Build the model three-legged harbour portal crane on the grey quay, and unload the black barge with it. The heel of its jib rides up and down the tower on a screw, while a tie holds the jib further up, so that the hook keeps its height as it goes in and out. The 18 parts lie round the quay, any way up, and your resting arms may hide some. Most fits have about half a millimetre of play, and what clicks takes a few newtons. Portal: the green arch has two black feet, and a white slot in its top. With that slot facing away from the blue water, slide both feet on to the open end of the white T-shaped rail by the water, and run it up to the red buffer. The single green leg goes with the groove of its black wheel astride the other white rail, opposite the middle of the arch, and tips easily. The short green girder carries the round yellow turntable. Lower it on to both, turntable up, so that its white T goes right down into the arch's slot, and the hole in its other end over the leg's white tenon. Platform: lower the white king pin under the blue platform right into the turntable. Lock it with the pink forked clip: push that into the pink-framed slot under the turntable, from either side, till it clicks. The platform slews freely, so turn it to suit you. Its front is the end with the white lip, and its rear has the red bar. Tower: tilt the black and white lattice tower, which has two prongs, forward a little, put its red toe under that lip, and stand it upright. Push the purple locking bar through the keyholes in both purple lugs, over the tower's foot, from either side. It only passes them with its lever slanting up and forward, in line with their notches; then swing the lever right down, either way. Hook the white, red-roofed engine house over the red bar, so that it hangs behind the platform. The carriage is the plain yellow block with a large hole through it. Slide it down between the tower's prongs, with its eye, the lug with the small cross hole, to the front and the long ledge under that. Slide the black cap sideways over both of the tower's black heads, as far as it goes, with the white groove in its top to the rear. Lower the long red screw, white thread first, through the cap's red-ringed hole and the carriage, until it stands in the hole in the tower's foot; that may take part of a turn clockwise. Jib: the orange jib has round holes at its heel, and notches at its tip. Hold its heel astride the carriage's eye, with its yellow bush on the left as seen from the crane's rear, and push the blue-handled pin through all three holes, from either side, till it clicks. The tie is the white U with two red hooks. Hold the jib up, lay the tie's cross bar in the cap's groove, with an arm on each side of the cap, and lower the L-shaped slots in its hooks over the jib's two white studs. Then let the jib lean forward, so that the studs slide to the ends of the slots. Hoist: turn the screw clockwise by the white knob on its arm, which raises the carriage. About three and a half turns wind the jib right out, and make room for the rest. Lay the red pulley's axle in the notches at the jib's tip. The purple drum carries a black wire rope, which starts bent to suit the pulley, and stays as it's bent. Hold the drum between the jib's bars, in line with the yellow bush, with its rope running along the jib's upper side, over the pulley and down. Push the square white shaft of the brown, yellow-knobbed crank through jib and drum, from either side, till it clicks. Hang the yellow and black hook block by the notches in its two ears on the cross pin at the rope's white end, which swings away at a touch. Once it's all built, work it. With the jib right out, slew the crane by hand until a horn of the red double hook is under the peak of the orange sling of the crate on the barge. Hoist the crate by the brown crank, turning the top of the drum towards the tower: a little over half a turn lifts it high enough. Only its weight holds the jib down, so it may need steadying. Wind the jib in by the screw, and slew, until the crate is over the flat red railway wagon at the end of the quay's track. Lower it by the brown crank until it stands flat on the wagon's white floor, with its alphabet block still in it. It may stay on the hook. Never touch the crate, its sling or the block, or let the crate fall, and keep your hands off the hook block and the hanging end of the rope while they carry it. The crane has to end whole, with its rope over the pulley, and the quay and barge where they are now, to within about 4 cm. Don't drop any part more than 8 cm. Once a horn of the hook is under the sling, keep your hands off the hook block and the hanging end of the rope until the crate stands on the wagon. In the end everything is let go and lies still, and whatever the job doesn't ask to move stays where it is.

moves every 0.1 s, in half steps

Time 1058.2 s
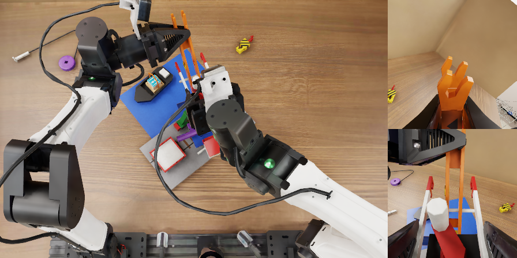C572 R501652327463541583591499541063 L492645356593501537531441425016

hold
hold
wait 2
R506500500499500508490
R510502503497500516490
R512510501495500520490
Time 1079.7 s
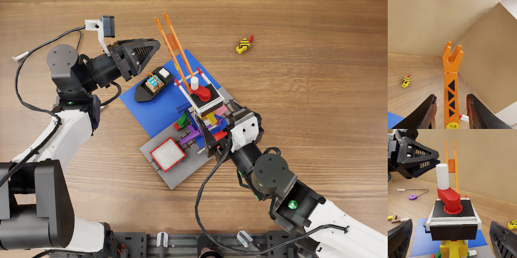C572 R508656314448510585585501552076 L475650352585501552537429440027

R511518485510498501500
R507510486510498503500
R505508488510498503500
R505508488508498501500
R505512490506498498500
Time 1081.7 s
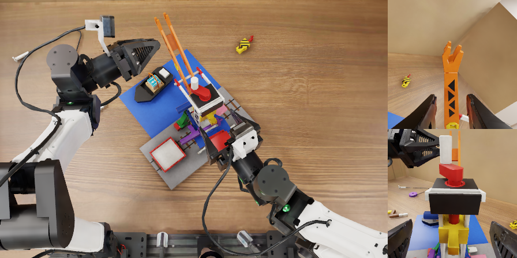C572 R509664313445505584584498555076 L475650352585501552537429440027

R488470531504502506500
R490472529504502506500
R490474527504502506500
R492474528504502506500
R494474524504502504500
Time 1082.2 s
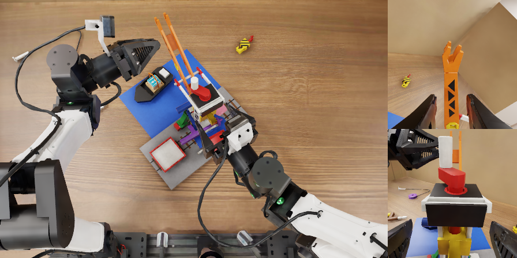C572 R506664316445505583583498555076 L475650352585501552537429440027

R494472524504504506500
R494472526504504506500
R496474524504504504500
R501476520504504504500
R501474516504504506500
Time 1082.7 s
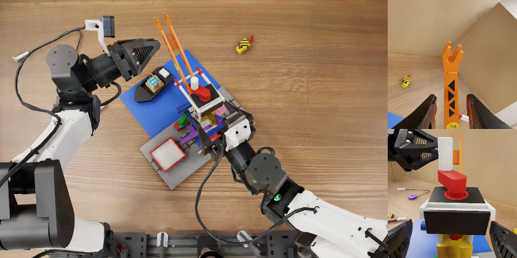C572 R505664318445505583583498555076 L475650352585501552537429440027

R501476516504504506500
R501474516504504506500
R503474516504504506500
R503480512504502504500
R502490506
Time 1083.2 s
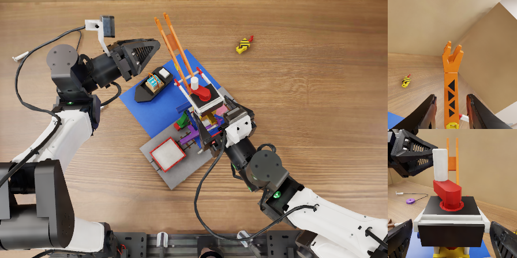C572 R506661319446502584584499554076 L475650352585501552537429440027

R500496502
hold
hold
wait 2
R500498500500500500495
R500500500500500500495
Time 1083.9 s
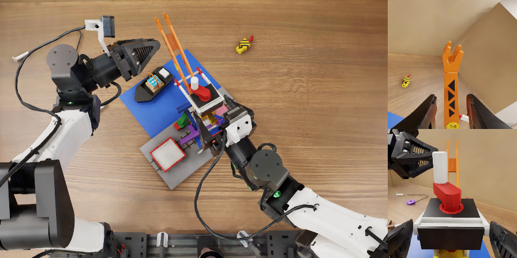C572 R506661320446502584584499554073 L475650352585501552537429440027

R500500500500500500490
R500502500500500500490
R500500500500500500490
R500502500500500500490
R500500500500500500495
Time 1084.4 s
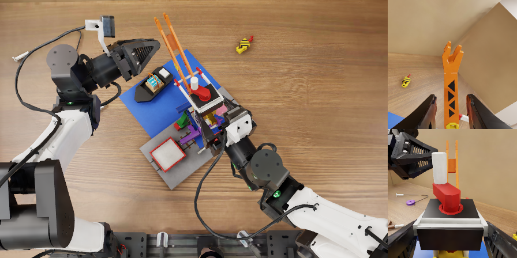C572 R506661320446501584584499554064 L475650352585501552537429440027

R500500500500500500495
R500500500500500500495
R500502500498500500505
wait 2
L489520511499494514500
L478540523496488528500
L471538520507490541500
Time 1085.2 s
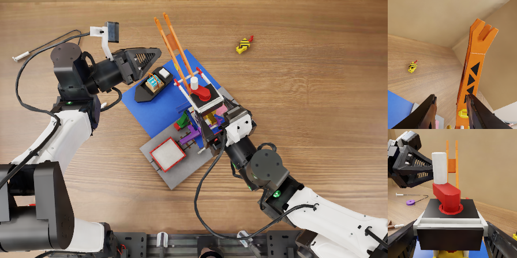C572 R505661320446502584584499554064 L474659351584514552543423452027

L465514520523494550500
L477492508534504553500
L492482501538512555500
L508466495545520551504
L521454493549526548500
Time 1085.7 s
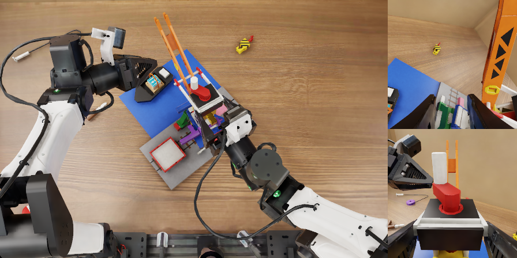C572 R505661320446502584584499554064 L471665348579537549560439448029

L535440488549532542500
L545434483549534538500
L546430477550536534500
L546430471548538529500
L542432467546538527500
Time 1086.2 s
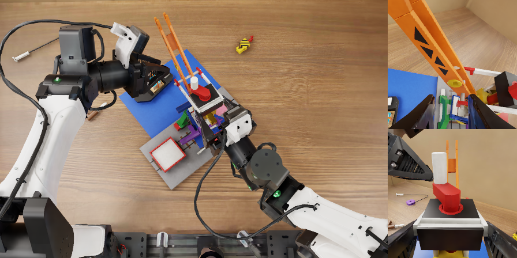C572 R506661320446502584584499554064 L479658341580546538556463426030

L543432463546538525500
L539434461544538523500
L532438466541534519500
L526444474537530515500
L517458487529520510500
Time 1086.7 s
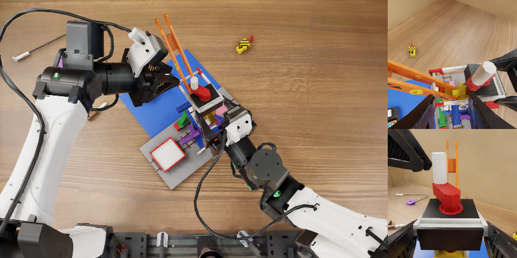C572 R506661320446502584584499554064 L486650332581551529543482411030

L515462489526518508500
L515464487522516506500
L517462487520516505500
L515462489520514503500
L513464491520514503500
